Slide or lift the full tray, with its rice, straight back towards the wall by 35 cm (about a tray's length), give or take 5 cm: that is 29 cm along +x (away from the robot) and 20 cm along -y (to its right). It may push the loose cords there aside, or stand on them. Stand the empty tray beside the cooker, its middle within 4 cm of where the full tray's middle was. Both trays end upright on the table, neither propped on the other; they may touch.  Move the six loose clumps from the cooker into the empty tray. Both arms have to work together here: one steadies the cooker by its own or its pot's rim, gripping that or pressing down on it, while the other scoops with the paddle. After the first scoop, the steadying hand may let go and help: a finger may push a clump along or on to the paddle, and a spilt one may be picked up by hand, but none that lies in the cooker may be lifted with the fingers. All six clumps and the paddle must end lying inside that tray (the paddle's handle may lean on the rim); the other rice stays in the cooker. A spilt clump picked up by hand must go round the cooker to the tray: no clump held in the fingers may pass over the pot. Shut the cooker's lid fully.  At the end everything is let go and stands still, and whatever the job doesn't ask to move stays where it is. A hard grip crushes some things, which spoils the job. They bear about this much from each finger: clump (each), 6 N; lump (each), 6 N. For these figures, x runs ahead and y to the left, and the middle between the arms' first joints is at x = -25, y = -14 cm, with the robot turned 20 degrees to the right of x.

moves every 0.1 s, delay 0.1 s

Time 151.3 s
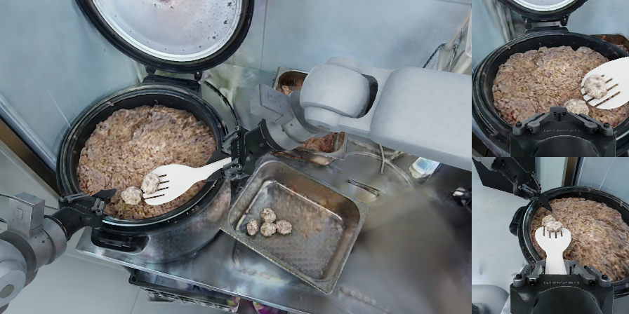C559 R486652332434575499496497600034e607568285 L436669332527561574594501465000e372622196

R500512499 L519508498
R500506500 L523503497
R500504500 L524502497
R500503500e495494498 L525502497
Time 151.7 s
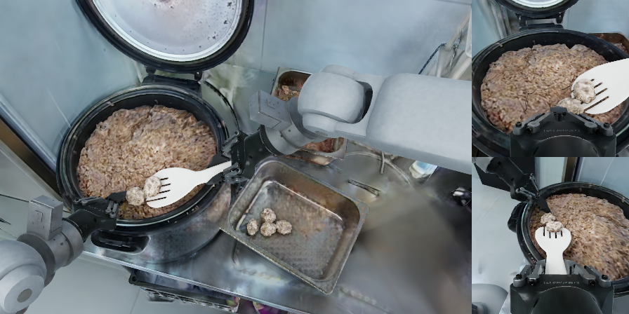C559 R486655332434575499496498600034e606568286 L441671332526561575594502466000e371621201

R500502500e494493498 L527502497
R500502500 L530503494499503499500
R499502499 L533503491498504498500
R500502499499500502490 L526502489498505498500
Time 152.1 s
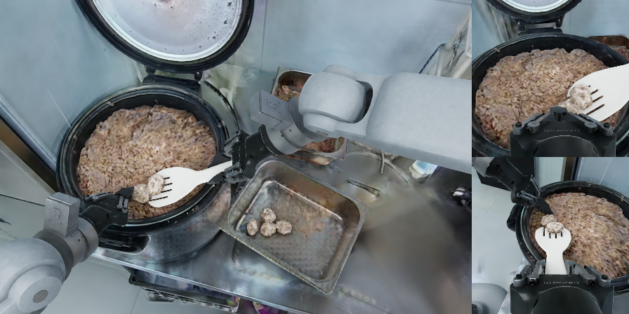C559 R487655333434575500497497600034e606567286 L445670334523560576595504468000e369621207

R501502499500500505490 L519499488497505498500
R503503499500500507490 L512495488497505498500
R505504499500500508490 L505493491498503498500
R506503500499500507490 L500493494
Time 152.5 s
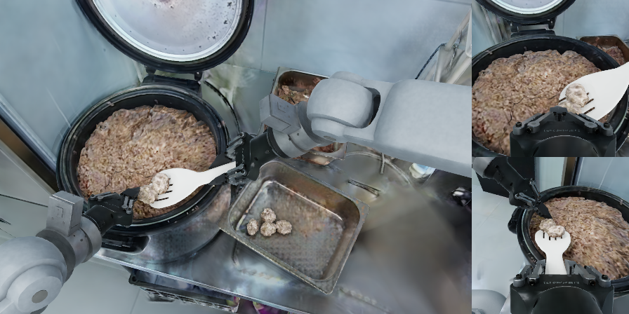C559 R487656332429571499496497600034e609570285 L449668332527561575594502465000e369621208

R505503500499500505490 L497492498
R503502500500500503490 L497495499
R504503500500500504490 L497496500
R505503500500500506490 L497496500
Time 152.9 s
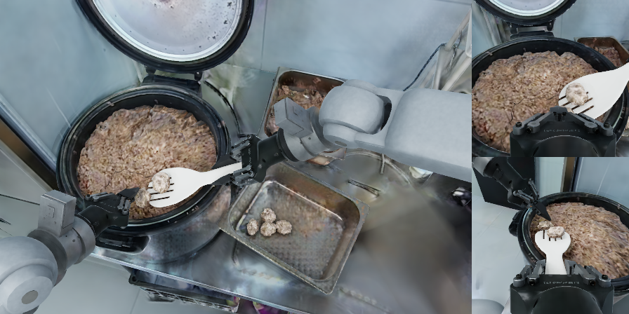C559 R488656332425566499497498600034e613573285 L448665331528561574593501464000e370622206

R506504500499501506490 L497495500
R505504500499501505490 L497496500
R504503500500500504490 L498498499
R505504500500500504490
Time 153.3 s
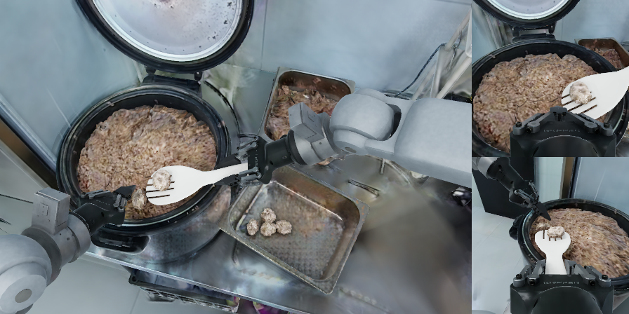C559 R490656333419559499497498600034e618577284 L447663331528561574593501464000e370622205

R505503499500500505490
R504504499499500503490 L500502499
R502503499 L500502499
hold
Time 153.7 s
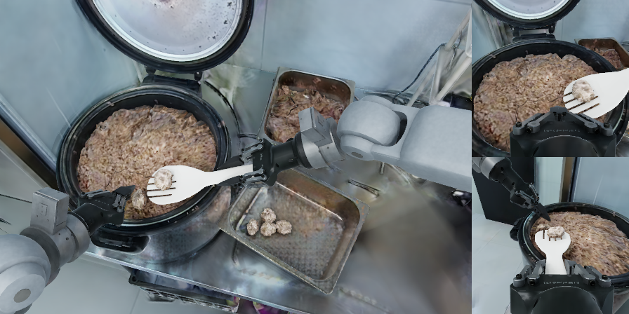C559 R491657332416554499497498600034e621581283 L447663331528561574593501464000e370621204

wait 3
R503500503500501500490 L501500494501503500500
R506500506500502501490 L502500489503505499500
R513498512500503502490 L502503481505507497500
R518496516500504503490 L505506474506510496500
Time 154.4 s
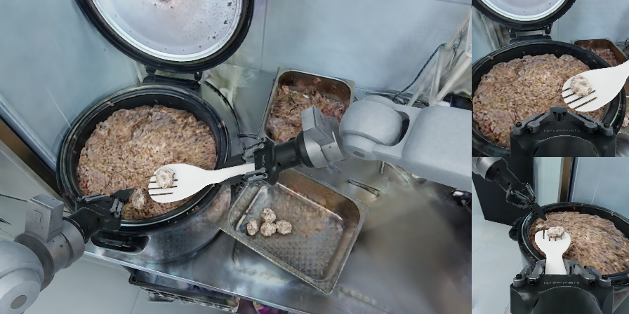C559 R493656334416554500499498600034e622581283 L447663328532558575591501459000e372621198

R521495518501505503490 L504513478504507497500
R521496517501505503490 L503516487502504498500
R515497513500504502490 L503516495
R511498510500503501490 L502514501
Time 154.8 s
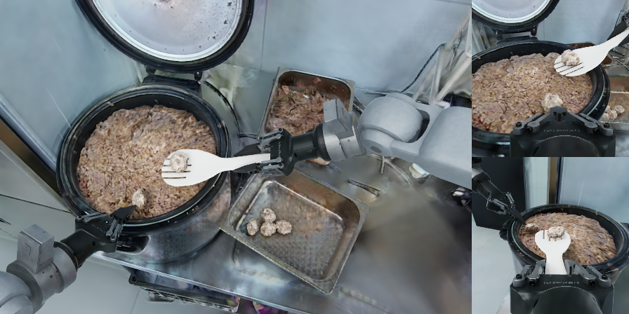C559 R500655340414550505505498600034e626584279 L448667321541553575587501451000e377620185

R505498504 L502511508
R502499502 L502510512e492508518
L501509514e491510522
L501508516
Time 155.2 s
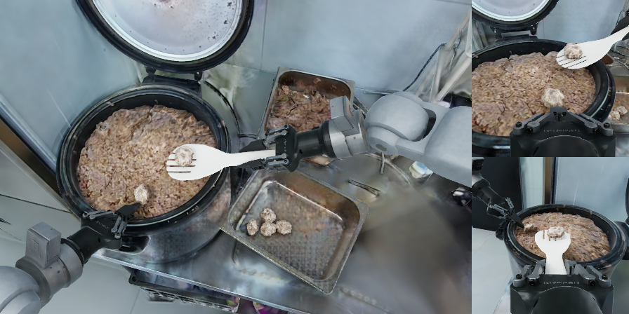C559 R502654342413550507506498600034e627584278 L449670324541552575587501451000e376620188

L502504517
L502501518
L501496513
L502492509
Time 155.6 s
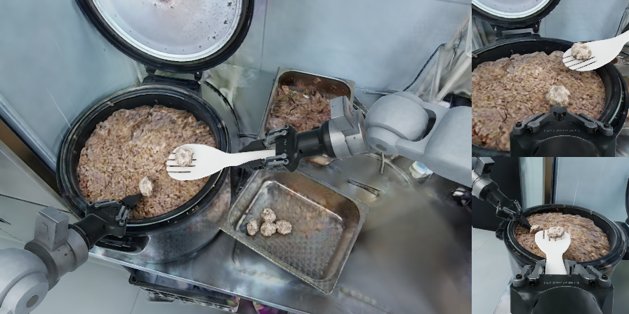C559 R502654342413550507506498600034e627584278 L449672331541553574587500451000e372621198

L501487505
L501485501
L501486499
L501489499
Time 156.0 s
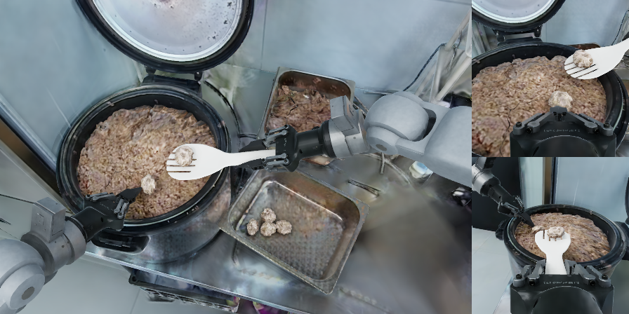C559 R502654342413550507507498600034e627584278 L449668333541553574587500452000e371622199

L502491499
L501494500
L501495500
L501494499
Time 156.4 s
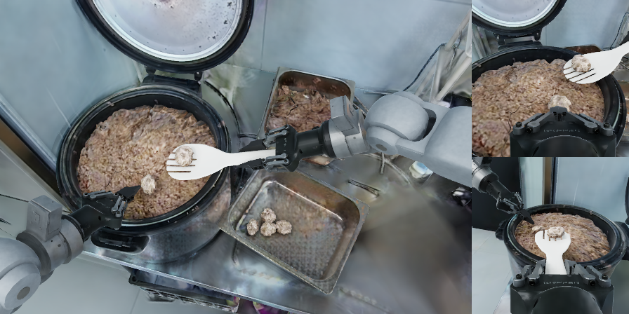C559 R502654342413550507507498600034e627584278 L449665332541553574587501451000e372623199

L501493499
L502493499
L502494499e500495500
L501496500e500494500
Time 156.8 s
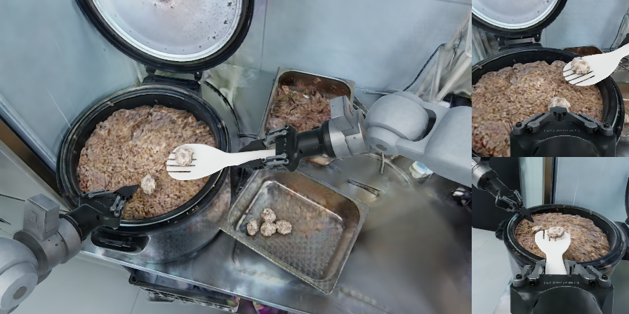C559 R502654342413550507507498600034e627584278 L449663332541553574587500451000e372623198

hold
hold
L502499500
L502499500
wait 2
R497497497500500497490 L497500504500497500500
R494494494499500494490 L493501507500495500500
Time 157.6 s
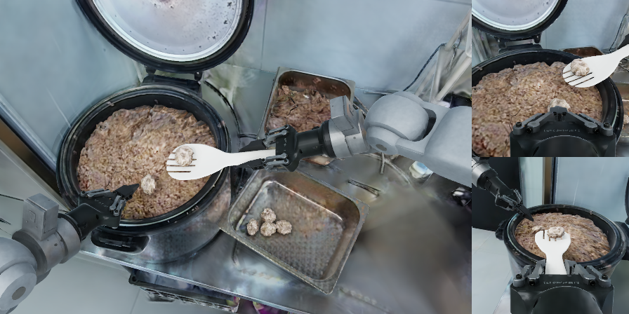C559 R502654342413550507507498600034e627584278 L449663332541553574587501451000e372621198

R485489488499499490490 L489505512500492500500
R481488485499500487490 L485509517500488500500
R481495485500499489490 L489517513500491500500
R485506489500499492490 L495522507499495500500
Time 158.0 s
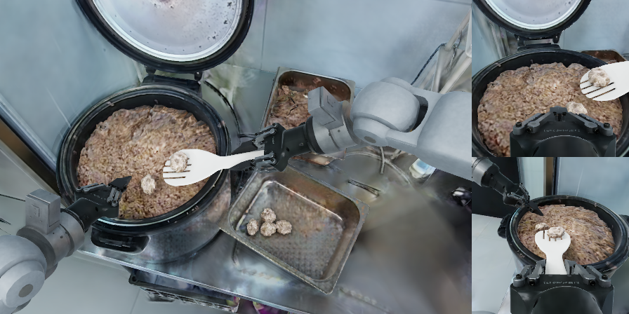C559 R497651338422562507508499600034e622576279 L443664338530552580593501464000e371621202

R492517494499499496490 L501522502499497500500
R495518497 L506518500
R498516499 L513512497
R499511498 L517506497
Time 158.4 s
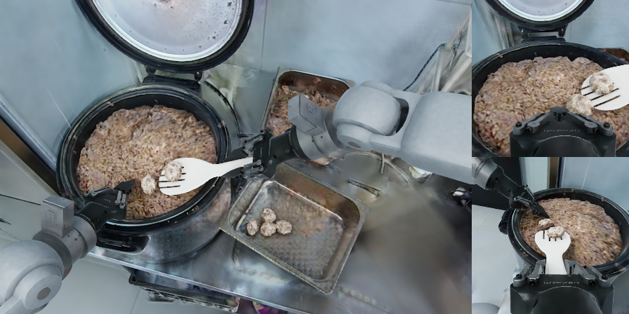C559 R494655336425566506507498600034e618573281 L444671339527552581595501468000e370620206

R499505498 L521502497e497505517
R500503499 L521502496e497505519
R500502499 L522499497
R500502499 L522499497
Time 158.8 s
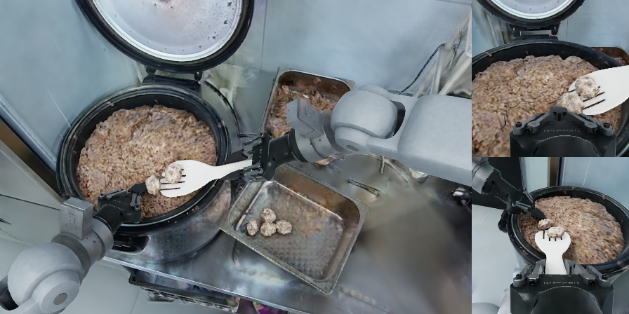C559 R494657336425566506507499600034e617574282 L450673339527552581595501468000e368621212

R500502499 L520498497
R500502498 L522497495
R501501498500500503490 L516494495499503500500
R503500498500500506490 L506491496
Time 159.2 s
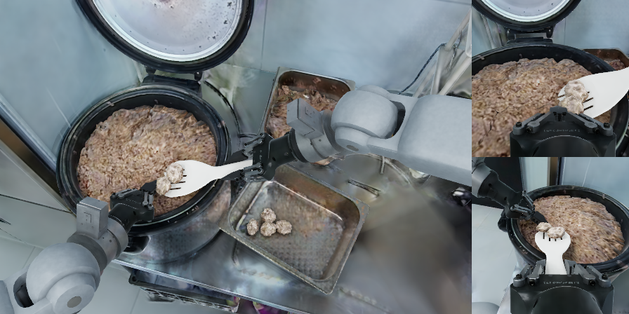C559 R494658336425566506507498600034e618575282 L457671339526552581595501469000e367620220

R506499498500500508490 L497488499
R507497499501500508490 L493487500
R506498499500500507490 L492488501
R505499499500500505490 L493491502
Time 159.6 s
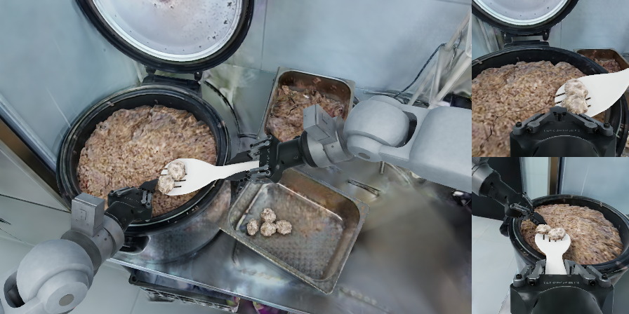C559 R496657336419558506507498600034e623579280 L457667338528553580594501467000e368621218

R504500500500500504490 L493493502
R503500500 L495495502
R503500499500500502490 L496496502
R502499500501500503490 L496496501
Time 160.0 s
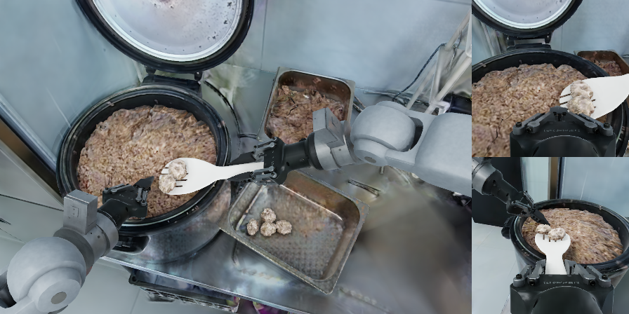C559 R497657336416554506507499600034e625582279 L455665338528553580594501467000e368621216

R503499500500501503490 L495495501
R503500500500501503490 L495494501
R503499500 L495495502
R502500499 L496497502
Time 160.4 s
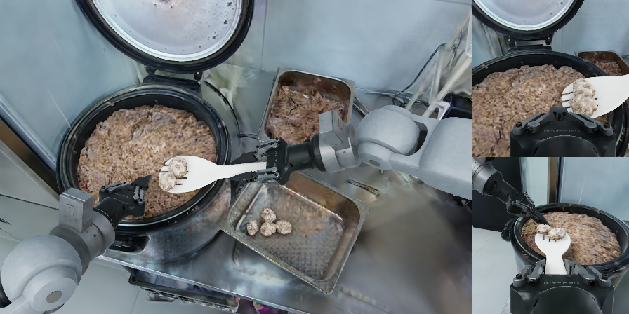C559 R498656336414550507507499600034e627583278 L454663338528553580594501467000e368622215

L497498501
L498499500
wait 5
R507500500500499502490
R514500499500498504490
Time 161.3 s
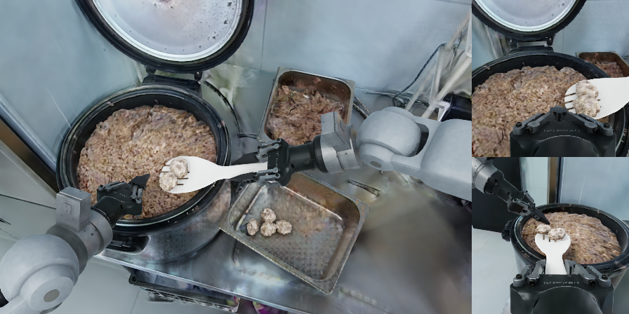C559 R498656335413550507507498600034e629584277 L454663338527553580594501467000e368622214

R527502500500499504490
R534502499500498504490
R532500500500499504490
R532501501501499503490
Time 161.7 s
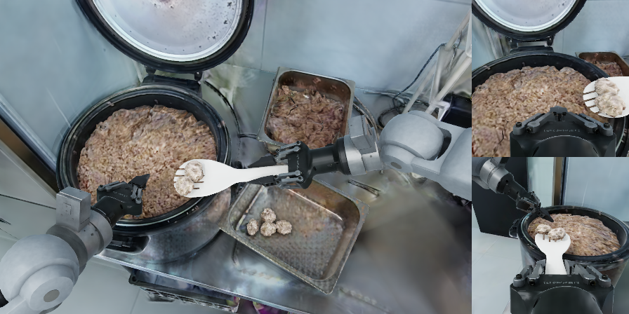C559 R507656334411545503503499600034e634588273 L454663338527553580594501467000e368622214

R534502498501498502490
R538501500500499502490
R526500501
R526502501500499501490
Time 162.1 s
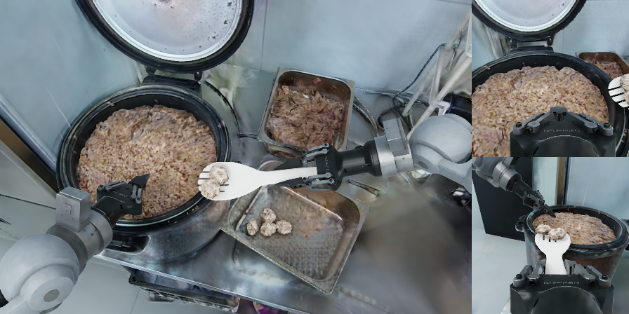C559 R522657333409542501500498600034e640593264 L454663338527553580594501467000e368622214

R531503497
R538504501500499501490
R526502501
R526506501
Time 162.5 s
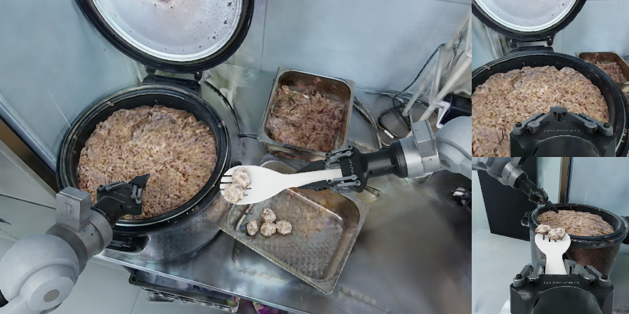C559 R533658332409541498497498600034e643597259 L454663338527553580594501467000e368622214

R531510496500499501490
R536512497
R525509500500500500490
R524510499
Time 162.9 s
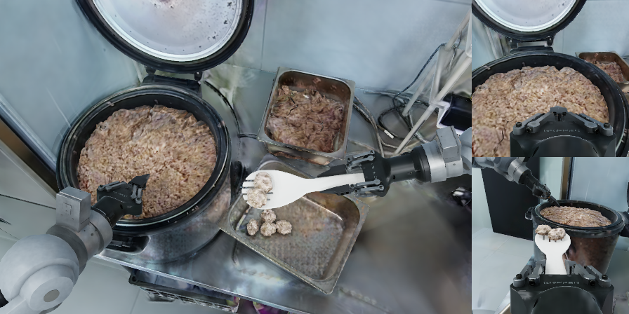C559 R545661331408540497496498600034e646600254 L454663338527553580594501467000e368622214

R529513496500499500490
R536517496499499500490
R526512499
R524514499
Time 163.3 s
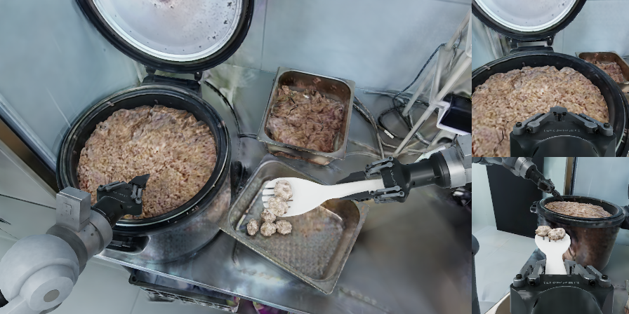C559 R556666329408540495494498600034e647603252 L454663338527553580594501467000e368622214

R527518496
R532523496499500499490
R520514499
R514519500
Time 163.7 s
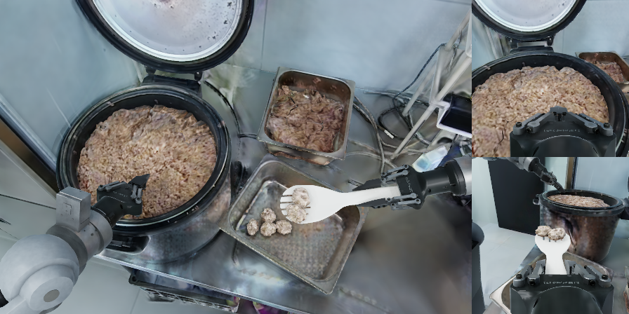C559 R566672328409541494493498600034e648605251 L454663338527553580594501467000e368622214

R514528498500499499490
R517536496499500497490
R513537497499500497490
R510537498499500497490
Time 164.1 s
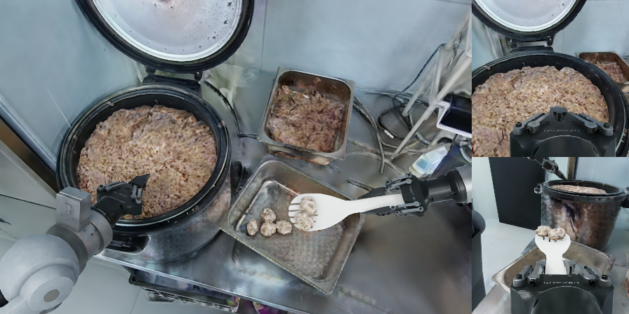C559 R571683327410542494492497600034e647606253 L454663338527553580594501467000e368622214

R509538498499500497490
R507525499
R503527498499500495490e500507503
R499533499500500491490e500506503
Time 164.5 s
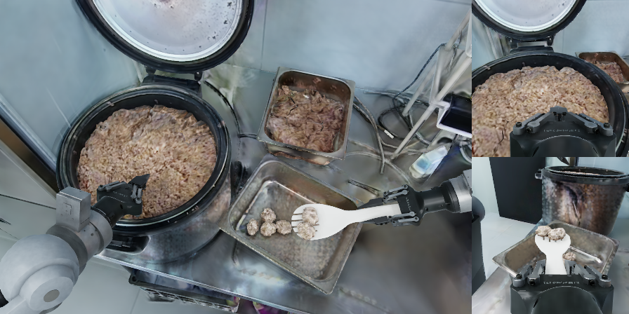C559 R575696327412546494492498600034e646608258 L454663338527553580594501467000e368622214

R496528498500500493490
R489523497500500489490
R484523498501500483490
R479508497501499482490
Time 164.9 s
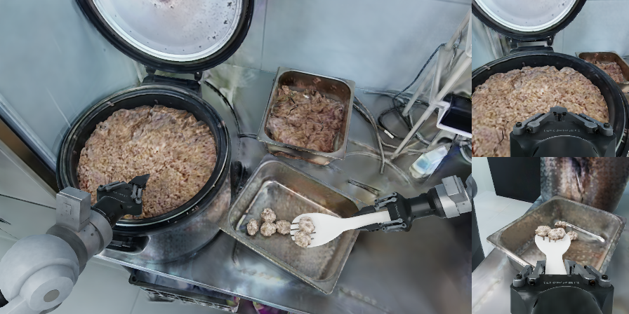C559 R574708327421561496493498600034e646608258 L454663338527553580594501467000e368622214

R479498497501498482490
R481490498502498482490
R482486497501498481490
R486482498501499482490
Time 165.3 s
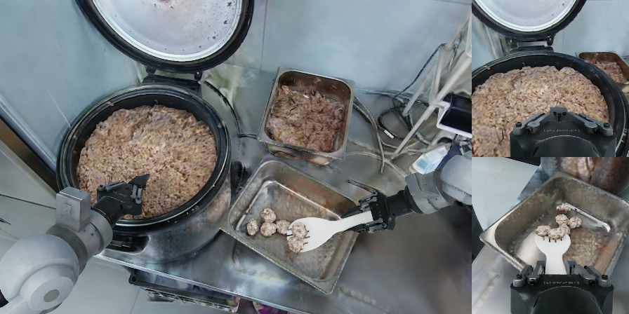C559 R568708326441581497493499600034e645601258 L454663338527553580594501467000e368622214

R490481498501498482490
R498480499501498487490
R503479499501498491490e497488498
R512478501501500499490
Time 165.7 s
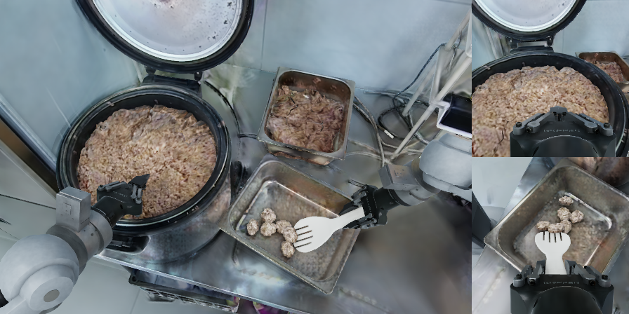C559 R566701325460592497491499600034e642594260 L454663338527553580594501467000e368622214

R514475502500500506490
R516481503500501508490
R512487504500501507490
R506494502500501503490
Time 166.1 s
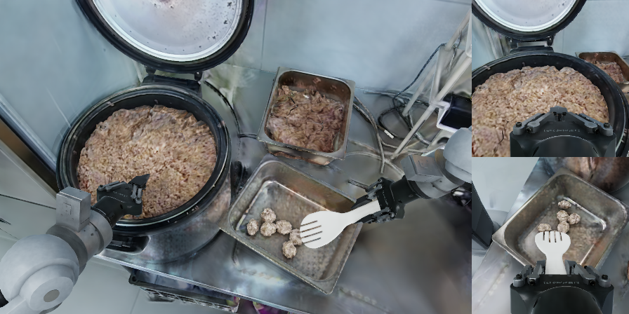C559 R571693326454589497491499600034e645595254 L454663338527553580594501467000e368622214

R503498502
hold
hold
hold
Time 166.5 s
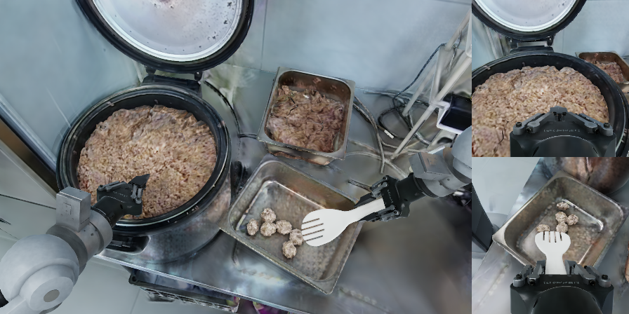C559 R572691326453588497491498600034e646597252 L454663338527553580594501467000e368622213

R499503501500503502490 L497499499
R498505502501505503490 L494497497499502500500
R495510503501509507490 L490495495499503500500
R492513505502513509490 L487493496500503501500
R492516505501516510490 L484492493500503501500
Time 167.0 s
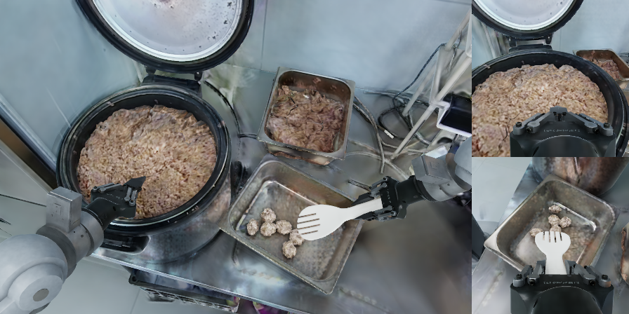C559 R570694329447585505502495600034e647600249 L451662336530554578593501464000e369623208

R490515505502516511490 L482490491499504501500
R490516505502516511490 L478489490499505501500e507493471
R490517504501516511490 L477488490499505501500e508482471
R490517504502515511490 L475491489498505501500
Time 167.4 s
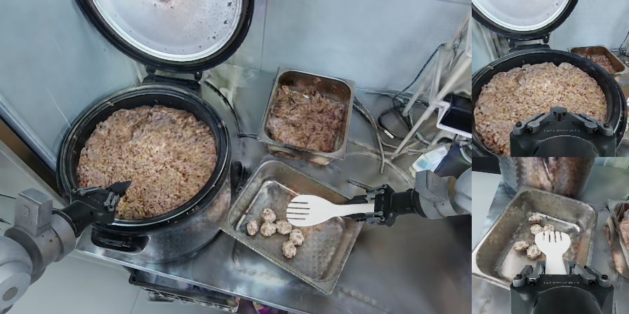C559 R567699332438575522526494596034e650609241 L445658331536556575590501456000e372623198

R490517504502515511490 L476491489499505502500
R491520503501514510490 L475490490499505502500
R493522502501511508490 L477490489498506501500
R495527499500506506490 L475490490498505501500
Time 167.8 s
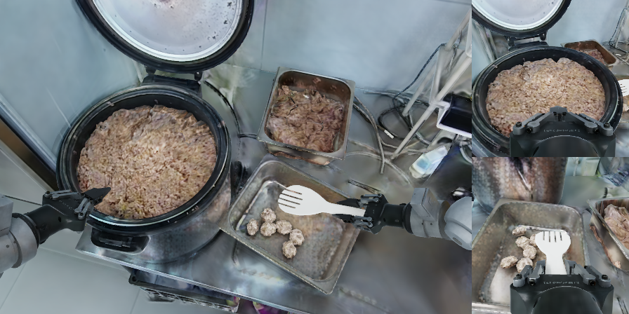C559 R563706335434565538547496588034e651613239 L437655326541558570585502448000e376617188

R497531497500503503490 L475490490499505501500
R501530499 L476490489499505501500
R501526498 L476490489499505501500
R501517499 L477489490499505502500e501505497
